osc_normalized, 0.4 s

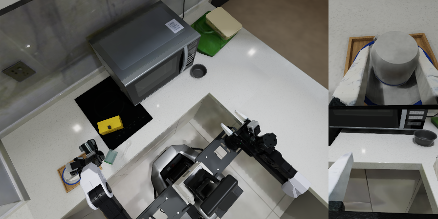R 118 -327 176, 100 -2 -4, -2 -100 -3, 101. L 464 458 38, 22 94 -26, 97 -23 -1, 52. Camera 164 69 926, 26 -23 -94, -66 -75 0

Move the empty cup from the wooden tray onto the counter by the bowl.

[0.000, 0.000, 0.000, 0.000, 0.000, 0.000, -1.00, -0.001, 0.004, 0.007, 0.006, 0.005, -0.009, 0.79]
